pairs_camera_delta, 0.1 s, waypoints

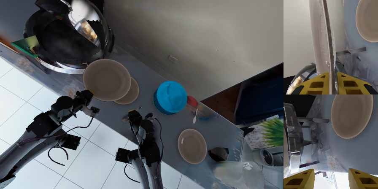R -54 110 766, -38 -58 72, 10 75 66, 36. L -250 -4 697, 48 -52 71, -46 54 71, 5. Camera 988, 28 -36 -89

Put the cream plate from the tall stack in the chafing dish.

R: position x=+7 y=+15 z=+45 rotation rx=-11.5 ry=+12.7 rz=-7.6 | L: position x=-57 y=-26 z=-35 rotation rx=+2.8 ry=-5.6 rz=-12.7 grip=-5
